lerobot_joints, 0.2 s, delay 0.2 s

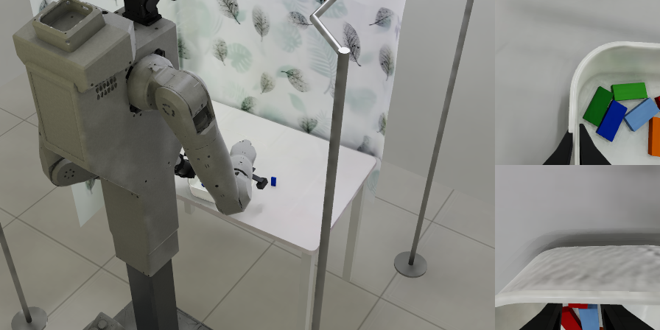R joints -11 -14 39 67 -125 19 -59, 468 -55 34, 7 12 -99, -99 -11 -9, 31. L joints -19 5 -16 -86 27 20 -23, 413 129 57, 63 2 -77, 19 -97 13, 5. Torso joints -37. Base. Camera -1149 -1272 1922, 61 44 -66, 59 -81 0
{"right_j1.pos": -10.7, "right_j2.pos": -13.7, "right_j3.pos": 39.1, "right_j4.pos": 67.3, "right_j5.pos": -124.7, "right_j6.pos": 19.3, "right_j7.pos": -58.7, "right_grip.pos": 35, "left_j1.pos": -18.9, "left_j2.pos": 4.6, "left_j3.pos": -15.7, "left_j4.pos": -85.9, "left_j5.pos": 26.8, "left_j6.pos": 20.4, "left_j7.pos": -23.4, "left_grip.pos": 6, "t1.pos": -37.0, "forward.pos": 0.0, "left.pos": 0.0, "turn_left.pos": 0.0}

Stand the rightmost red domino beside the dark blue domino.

{"right_j1.pos": -11.0, "right_j2.pos": -13.0, "right_j3.pos": 39.1, "right_j4.pos": 65.2, "right_j5.pos": -124.9, "right_j6.pos": 18.5, "right_j7.pos": -57.4, "right_grip.pos": 34, "left_j1.pos": -19.1, "left_j2.pos": 4.7, "left_j3.pos": -15.6, "left_j4.pos": -86.2, "left_j5.pos": 26.7, "left_j6.pos": 20.8, "left_j7.pos": -23.7, "left_grip.pos": 2, "t1.pos": -37.0, "forward.pos": 0.0, "left.pos": 0.0, "turn_left.pos": 0.0}
